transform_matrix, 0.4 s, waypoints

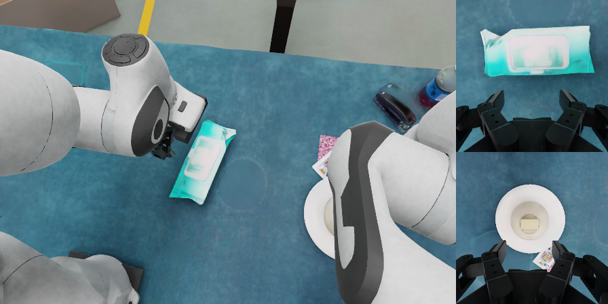R 299 -256 197, -6 0 -100, 3 100 0, 63. L 353 161 94, -1 -11 -99, -98 18 -1, 76. Camera 81 -21 891, 31 8 -95, 24 -97 0
right matrix: -0.998 0.026 -0.063 0.299 0.026 1.000 -0.003 -0.256 0.063 -0.004 -0.998 0.197; gripper: 0.063
left matrix: -0.176 -0.984 -0.008 0.353 -0.978 0.176 -0.113 0.161 0.112 -0.012 -0.994 0.094; gripper: 0.076

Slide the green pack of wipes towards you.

right matrix: -0.998 0.025 -0.062 0.299 0.025 1.000 0.003 -0.256 0.062 0.001 -0.998 0.196
left matrix: -0.164 -0.986 -0.016 0.342 -0.982 0.165 -0.095 0.168 0.097 0.001 -0.995 0.122
